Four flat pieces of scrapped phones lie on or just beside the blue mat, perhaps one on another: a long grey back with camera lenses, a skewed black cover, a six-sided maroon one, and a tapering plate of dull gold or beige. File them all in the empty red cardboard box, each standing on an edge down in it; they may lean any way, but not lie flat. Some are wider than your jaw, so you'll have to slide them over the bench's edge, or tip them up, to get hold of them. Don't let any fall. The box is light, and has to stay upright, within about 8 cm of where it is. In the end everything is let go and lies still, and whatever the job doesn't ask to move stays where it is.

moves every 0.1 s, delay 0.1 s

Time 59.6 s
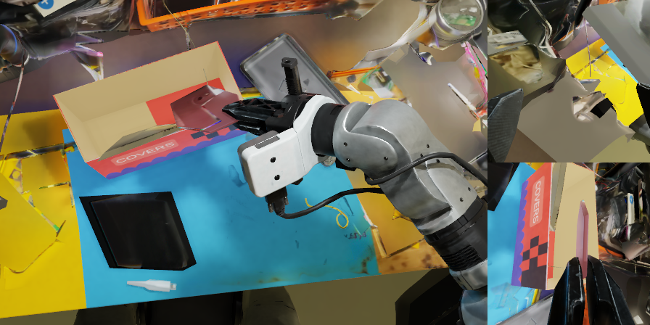C579 R507671291424560525471434569003e572648244 L413650258539560570589497454082e422636192

R497489506503500502498
R497489506503501502498
R498488506503501502498
R499490505
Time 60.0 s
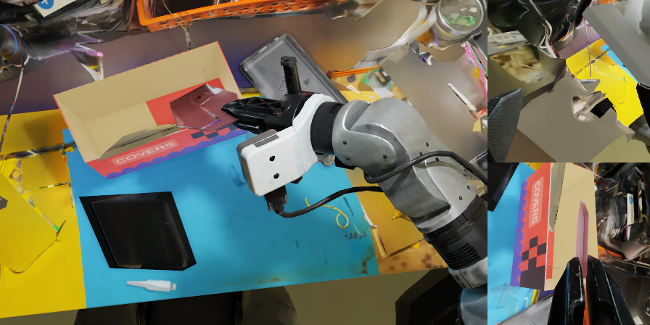C579 R507671292424560526471434569003e572648244 L413650258539560570589497454082e422636192

R499492503
R499496502
R500498501
hold
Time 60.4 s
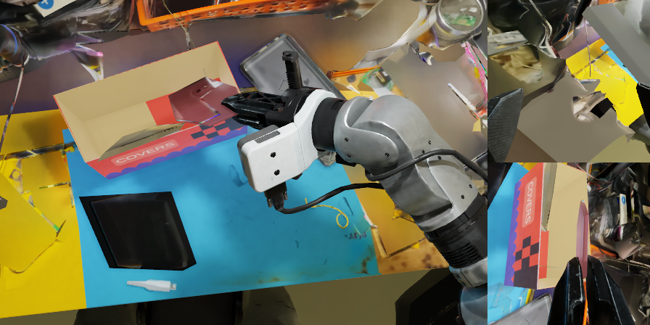C579 R507669293424559527472432568003e572648244 L413650258539560570589497454082e422636192

hold
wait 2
R498506502496501496498
R497512504492502492498
R497516504491502490498
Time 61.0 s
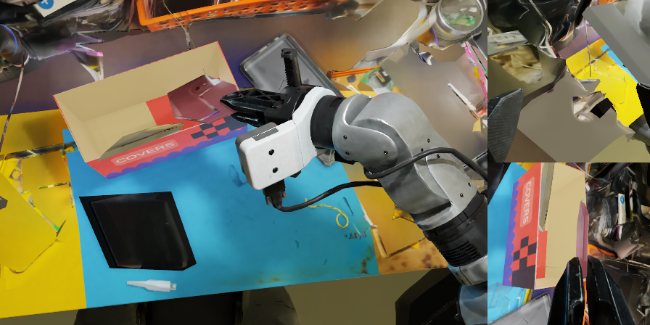C579 R506669294425560527471433569003e571647245 L413650258539560570589497454082e422636192

R499520504489503489498
R500520504489504488498
R500519504490504488498
R501520505490504488498
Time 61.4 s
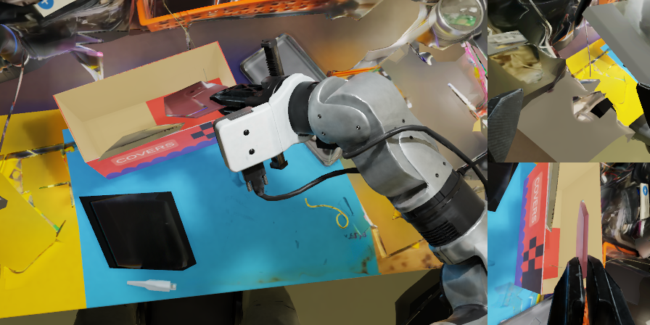C579 R504673295432571520467446577003e567647251 L413650258539560570589497454082e422636192

R500521505490504487498
R500519505491503488498
R501519505491503488498
R502518506491503488498
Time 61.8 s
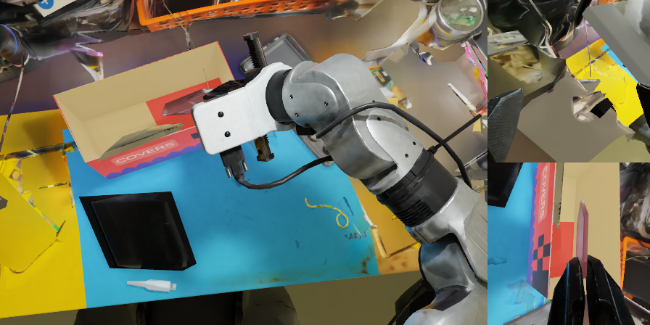C579 R502678296442580513463460584003e561646255 L413650258539560570589497454082e422636192

R501518505491504488498
R503514504494503491498
R503513503496502493498
R503512504496502493498
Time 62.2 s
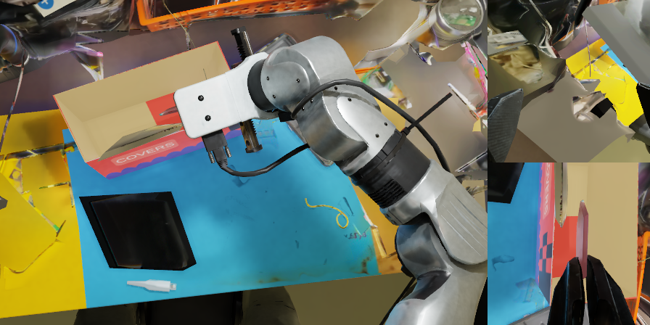C579 R502683298450586507463472588003e556645259 L413650258539560570589497454082e422636192

R500511504496501493498
R501511504496501493498
R502511504497501493498
R502510503497501494498
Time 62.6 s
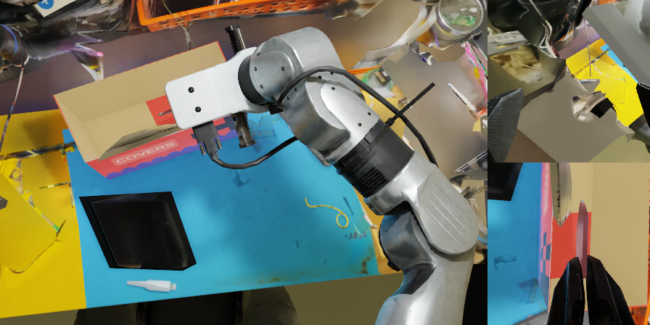C579 R501687299455589502463479590003e552645261 L413650258539560570589497454082e422636192

R502508503498501494498
R503507502499500496498
R502507502500500496498
R502507502
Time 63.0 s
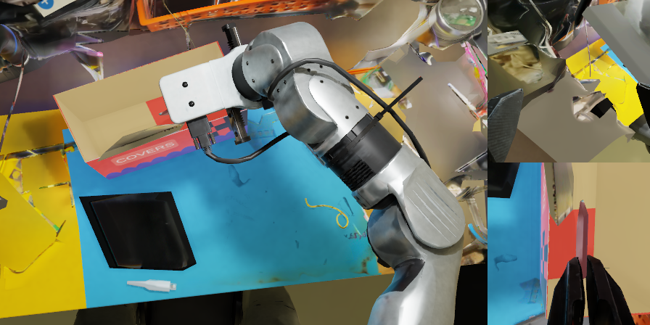C579 R501689299458591500463483592003e550645262 L413650258539560570589497454082e422636192

R502508502
R502507502
R501508501
R502508501
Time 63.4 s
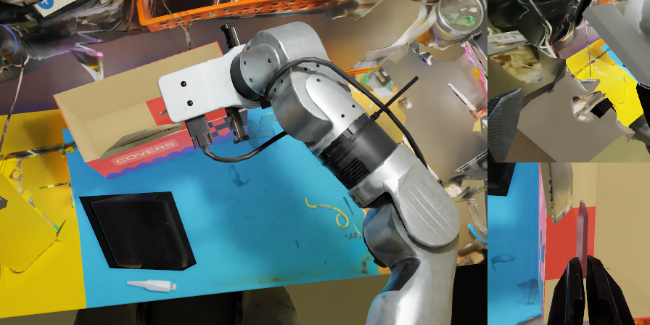C579 R501690300459591500464483592003e549646262 L413650258539560570589497454082e422636192

R502509500
R502509501
R501509500
R502507501500499497498
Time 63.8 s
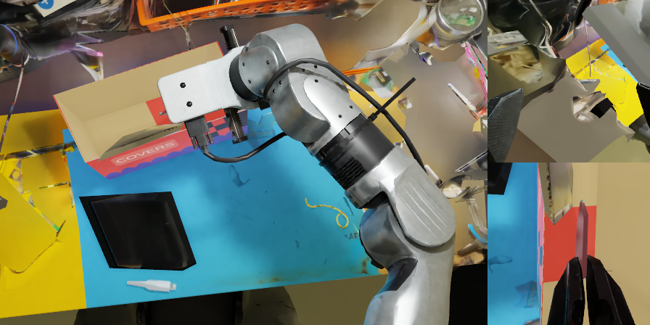C579 R501692300459591500464483592003e548647262 L413650258539560570589497454082e422636192

R503506500e498496502
R503504500
R501502499
hold
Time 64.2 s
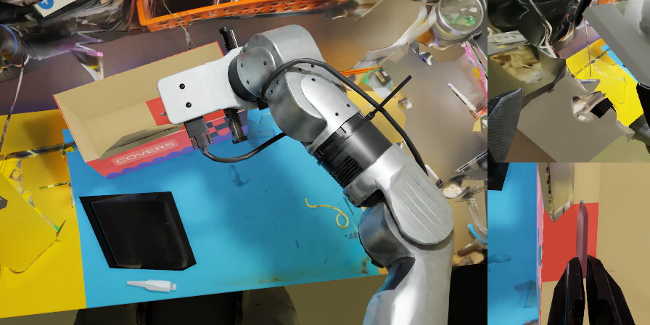C579 R501694300460592500463484591003e548646262 L413650258539560570589497454082e422636192

R502501500
hold
hold
hold
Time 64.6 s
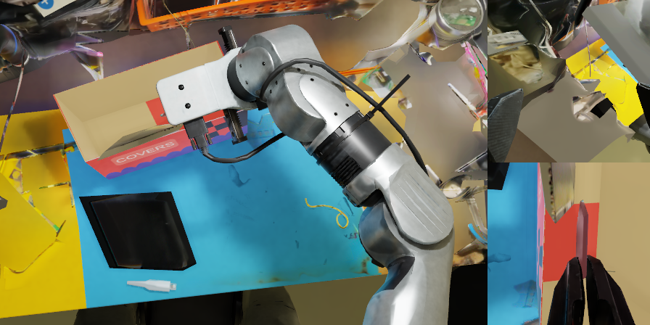C579 R501694300461592500462484591003e548646262 L413650258539560570589497454082e422636192

hold
R501501500499501500514
R501501500499501500511
R500500500500501500506
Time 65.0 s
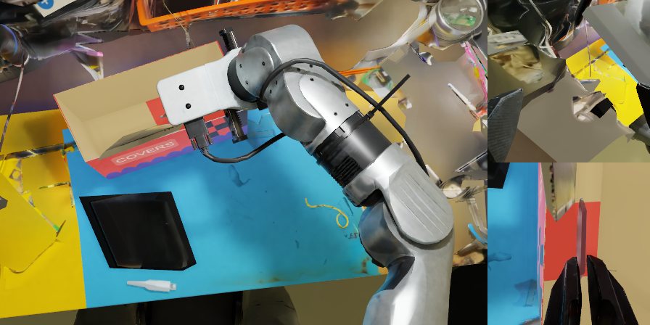C579 R502694300462592500462484591009e548646262 L413650258539560570589497454082e422636192

hold
hold
hold
R500490499
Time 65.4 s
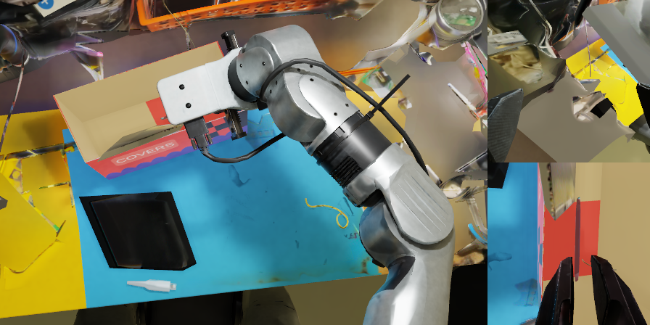C579 R502694300462592500463484591013e548646262 L413650258539560570589497454082e422636192

R501480497
R501472496
R499469496
R499479491500498504540
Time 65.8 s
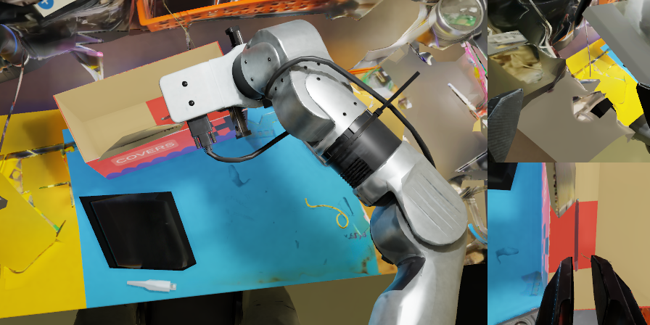C579 R503688299462593501463484592013e550643262 L413650258539560570589497454082e422636192

R500489487501497508540
R500495483501496510540
R499495483502495510523
R498494486502495509510
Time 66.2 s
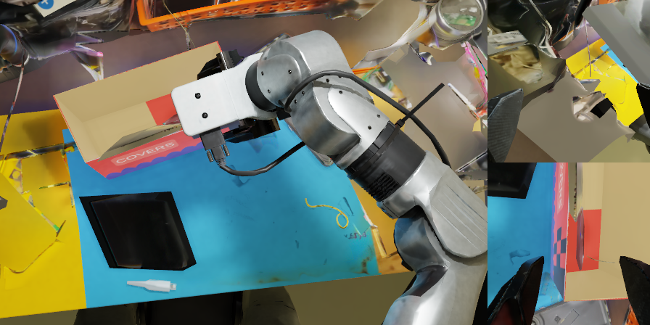C579 R504684295456590500462481590063e556643260 L413650258539560570589497454082e422636192

R496496486502497508500
R495497485501499506500
R495498484500499505500
R495498485500499505500
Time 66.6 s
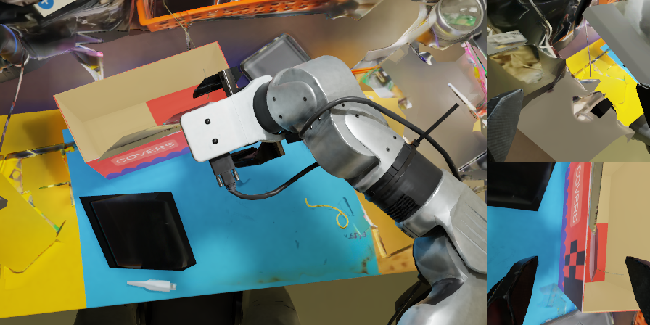C579 R503684289449586499460477589068e560645257 L413650258539560570589497454082e422636192

R495499484500500505500
R496499484500500505500
R496499484500500505500
R497499488501500504500
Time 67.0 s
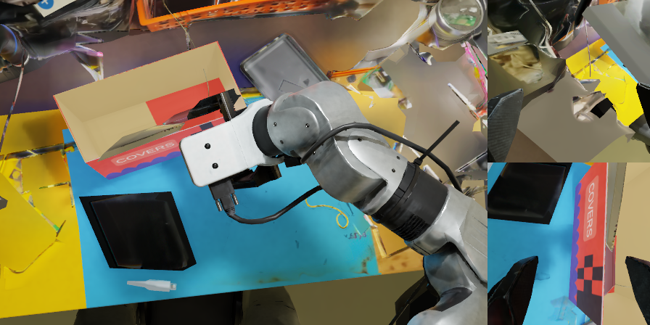C579 R501684283445583499461475589068e563646254 L413650258539560570589497454082e422636192

R494500489500501502500
R492501488499502500500
R491503486498503498500
R492505485498503498500
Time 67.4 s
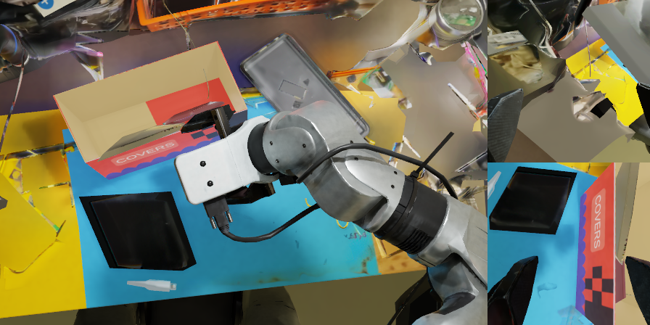C579 R499684279443582499462475589068e564647253 L413650258539560570589497454082e422636192

R492505485498503497500
R492505486498504498500
R491506485498503497500
R492505486498503497500
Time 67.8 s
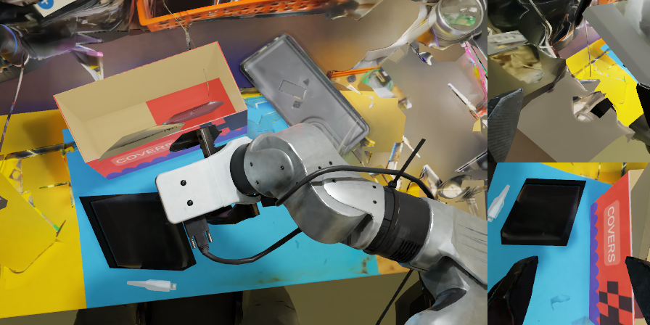C579 R496686275446584499465478591068e562648254 L413650258539560570589497454082e422636192

R491507487498503497500
R490508489498502497500
R490509490498502496500
R490509490498502496500
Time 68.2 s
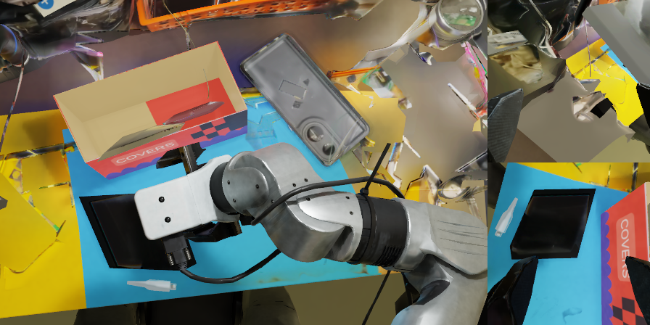C579 R492688270449586499467482592068e558650256 L413650258539560570589497454082e422636192

R490509490498502496500
R490509490499501496500
R490509490499501496500
R491509491498501496500
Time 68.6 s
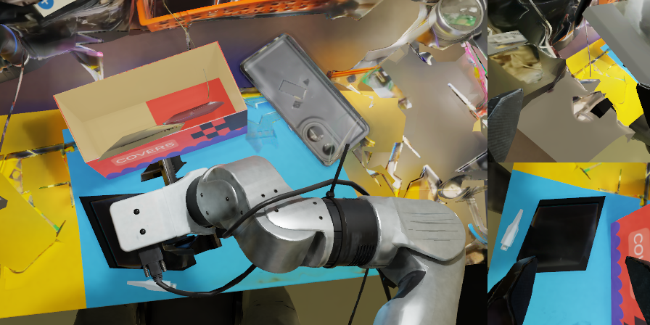C579 R488690267452588497467485593068e552652258 L413650258539560570589497454082e422636192

R490510494498501496500
R490511496499500496500
R489512497499499496500
R489512497499499496500
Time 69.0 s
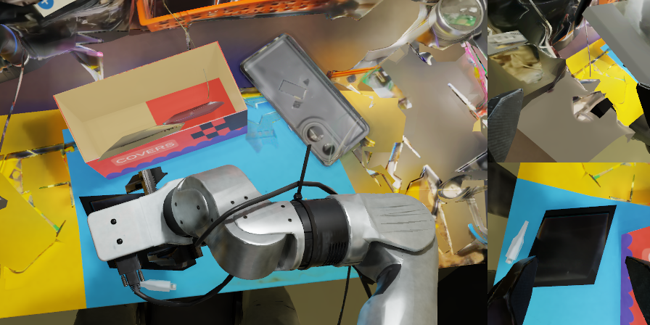C579 R484694264456590494466489593068e546653260 L413650258539560570589497454082e422636192

R488512498499499496500
R488512499500498496500
R488512499500498496500
R488511499500498497500
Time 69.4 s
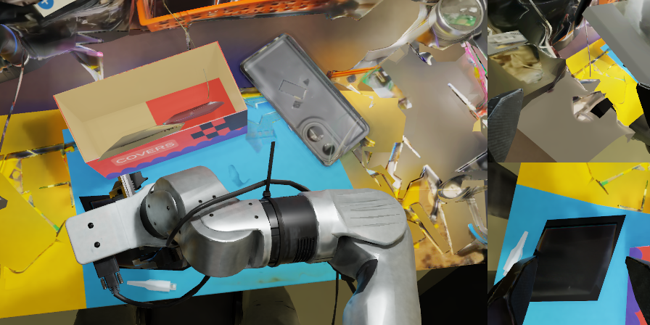C579 R480698263461592492464493593068e540654261 L413650258539560570589497454082e422636192

R492508500
R493507500500499498500
R491507499500498498500
R490508499
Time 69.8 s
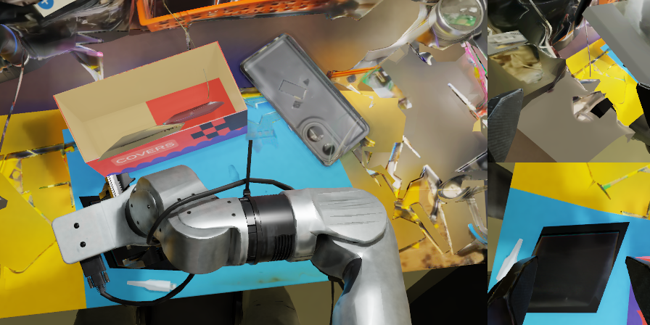C579 R477701263464593490462495593068e536654261 L413650258539560570589497454082e422636192

R491507499500498498500
R492506499
R492506499500498498500
R493506499
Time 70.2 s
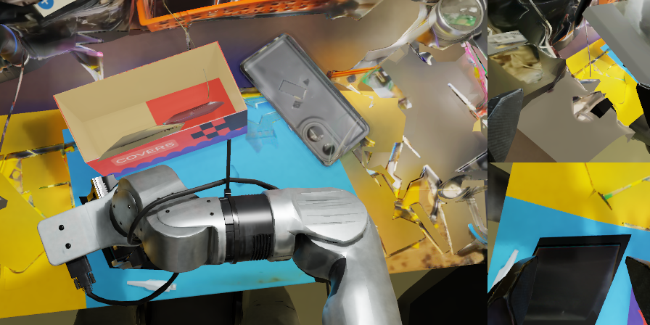C579 R474703262467594489461497592068e532654261 L413650258539560570589497454082e422636192

R494505499500498499500
R494505499
R494504499501498499500
R494504499
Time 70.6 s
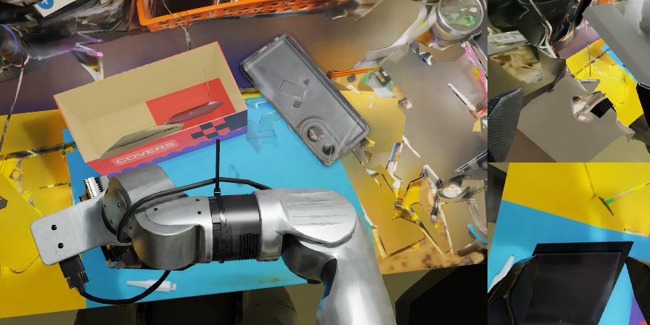C579 R473705262469594488460498591068e529655260 L413650258539560570589497454082e422636192

R495504500501499499500
R495504499500499499500
R494504499
R494503499500498499500
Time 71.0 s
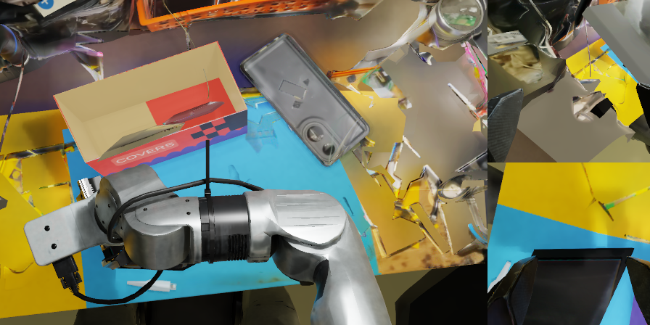C579 R471706262470595487459499591068e527655260 L413650258539560570589497454082e422636192

R494503499
R495504499501498499500
R495504498
R495503499500498499500
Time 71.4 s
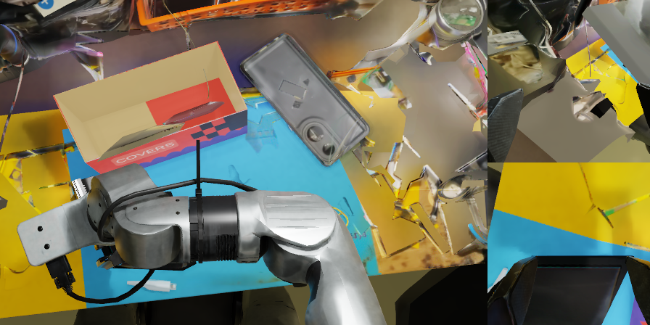C579 R470707262471595487458500591068e525654260 L413650258539560570589497454082e422636192

R496502499
R498501500
hold
R498501498
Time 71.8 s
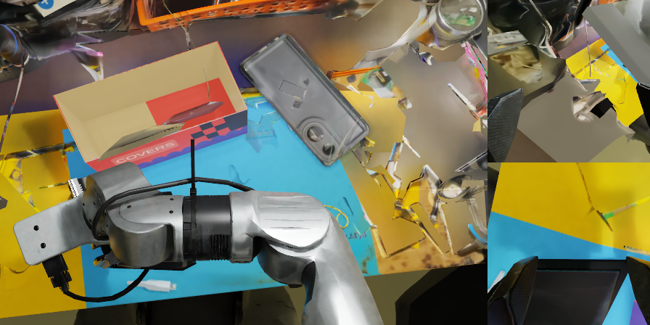C579 R469708262472595486457501590068e524654259 L413650258539560570589497454082e422636192

R499501499
hold
hold
hold
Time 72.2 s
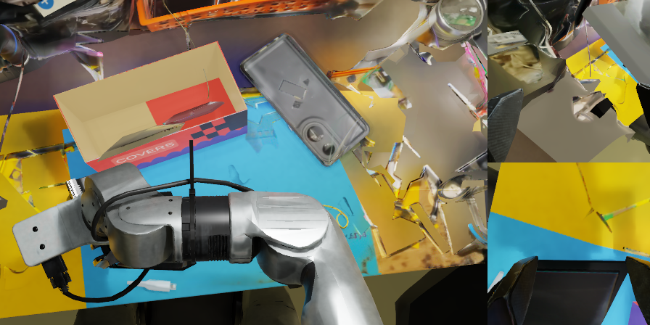C579 R469708262472595486457500590068e524654259 L413650258539560570589497454082e422636192

hold
R498505496
R496510495
R496511496501500501500
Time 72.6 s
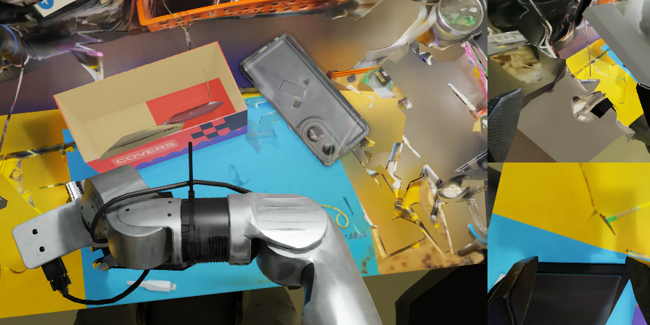C579 R468709261472595485456501590068e523655259 L413650258539560570589497454082e422636192

R499510501
R501508502
R507506504500502500500
R513506507500504499500
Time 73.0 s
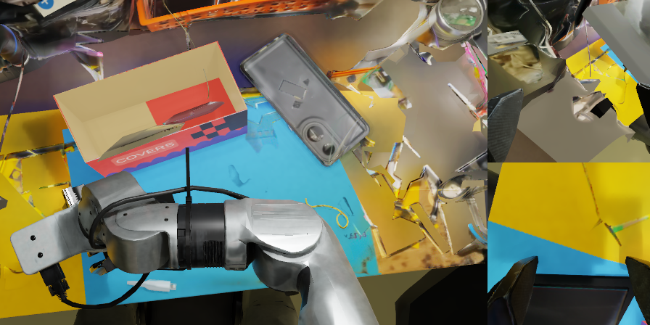C579 R467711260471595485455500589068e523657258 L413650258539560570589497454082e422636192

R513505506500504499500
R518506509500506497500
R520505510500508497500
R522505511500510497500
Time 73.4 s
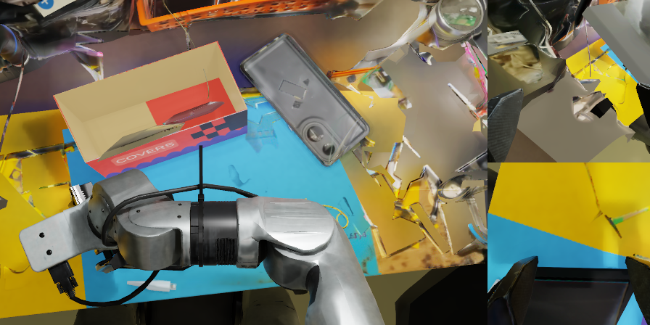C579 R469711261468594486456499590068e526657258 L413650258539560570589497454082e422636192

R523505511500511497500
R525506513500511496500
R524506512500510495500
R525507511499510495500
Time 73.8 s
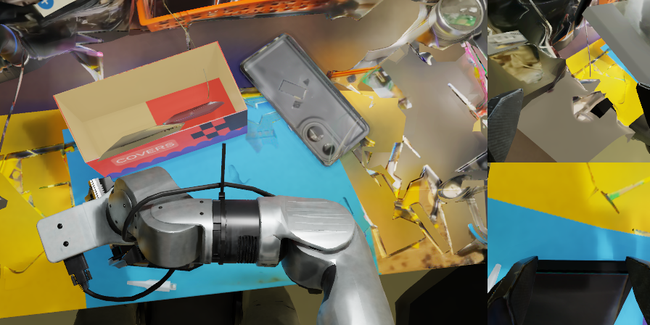C579 R473710263466593488462498592068e531658259 L413650258539560570589497454082e422636192

R527507512499511495500
R528507512500512496500
R528507512500512495500
R528507511500512495500
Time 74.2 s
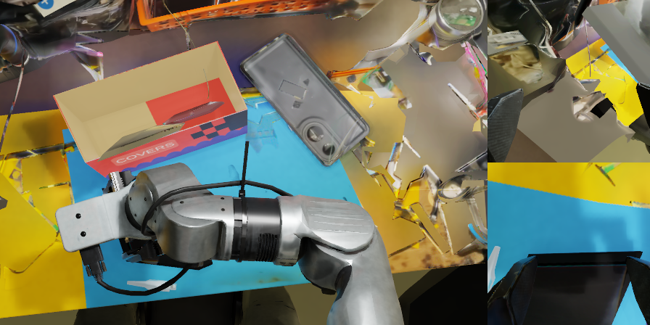C579 R478710265465593490469499595068e535659258 L413650258539560570589497454082e422636192

R526507510500511495500
R527507510500511495500
R529507510500511495500
R530507510500511495500
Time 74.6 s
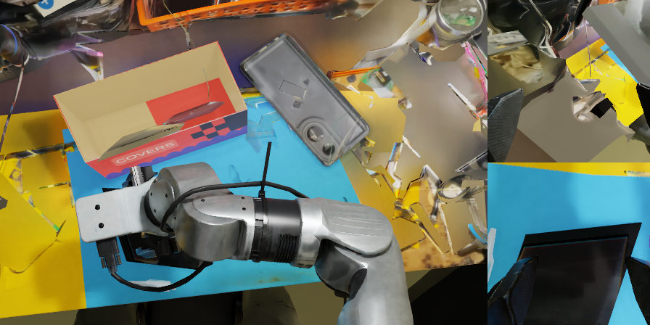C579 R483710267464593492476499597068e540659257 L413650258539560570589497454082e422636192

R530507509500512495500
R530507509499512495500
R528507508499511495500
R527507506499510495500
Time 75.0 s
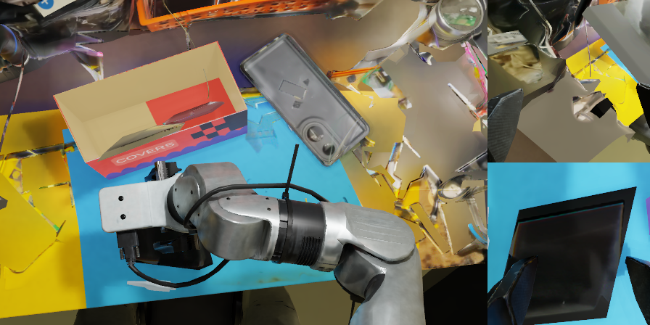C579 R488710269464593495484499599068e545660256 L413650258539560570589497454082e422636192

R529508506500511494500
R530508506500512494500
R530508505499511494500
R529507505499510495500
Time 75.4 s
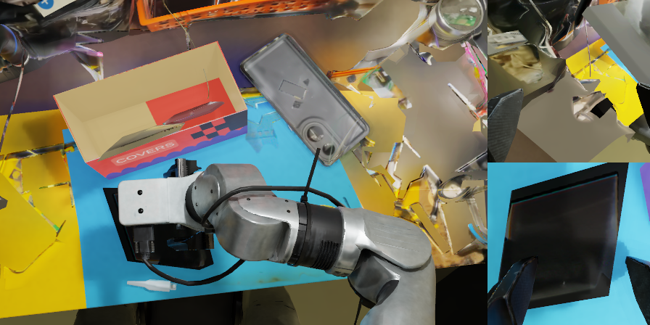C579 R493710270463593498492499600068e549661254 L413650258539560570589497454082e422636192

R528507504499510495500
R525507503499509495500
R524508503498509494500
R524508502498508494500
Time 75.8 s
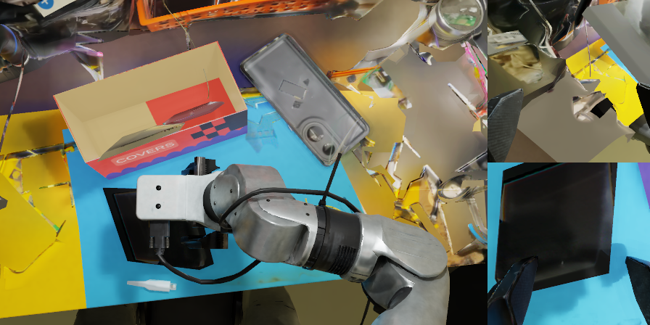C579 R497710271463593500498499600068e552661253 L413650258539560570589497454082e422636192

R524508502498508494500
R524508501499508495500
R522507501499508495500
R522507501499507495500
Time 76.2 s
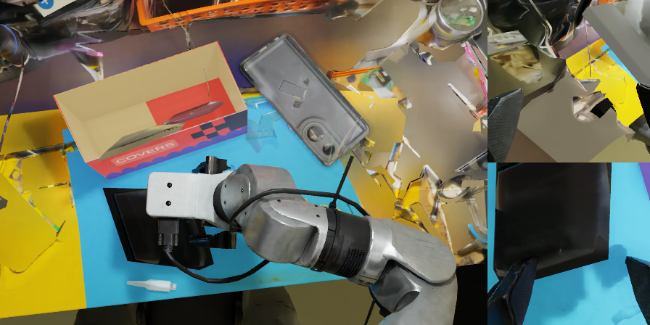C579 R500710271463593501502499600068e554661251 L413650258539560570589497454082e422636192

R521508501498507494500
R520508500498507495500
R520508500498507495500
R521507500498507495500
